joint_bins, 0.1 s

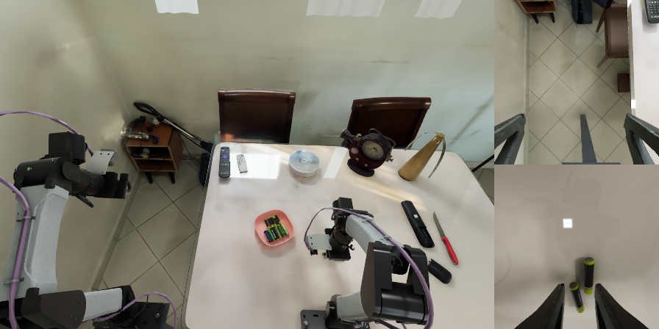R joints -6 85 42 -49 0 -96, 210 -332 38, -2 0 -100, 100 0 -2, 26. L joints 12 74 90 -78 5 12, 277 356 305, 48 1 -88, -1 -100 -2, 90. Camera -109 -49 885, 64 2 -76, 4 -100 0

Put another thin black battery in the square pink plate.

128 129 126 131 128 128 75 128 128 128 128 128 128 255
